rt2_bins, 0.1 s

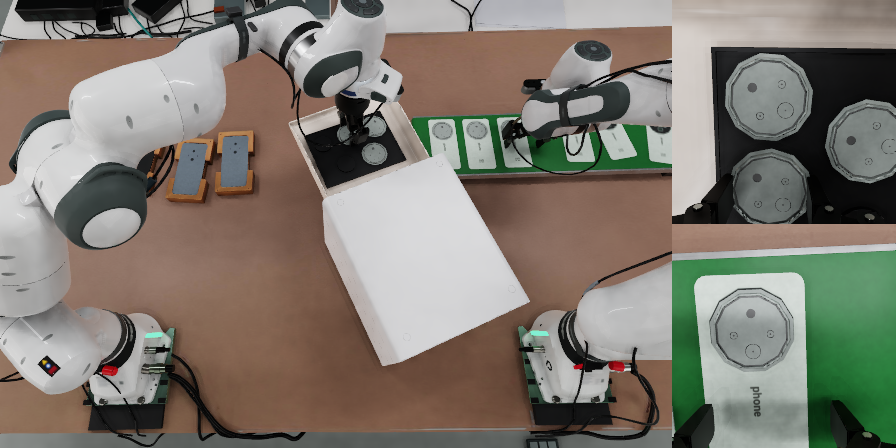R 522 -504 59, 0 0 -100, -1 -100 0, 84. L 455 -17 235, -2 4 -100, -93 -38 1, 54. Camera -76 3 1047, 35 2 -94, -1 -100 -2

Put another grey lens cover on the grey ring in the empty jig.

0 129 111 129 128 128 127 14 128 130 140 127 128 129 133
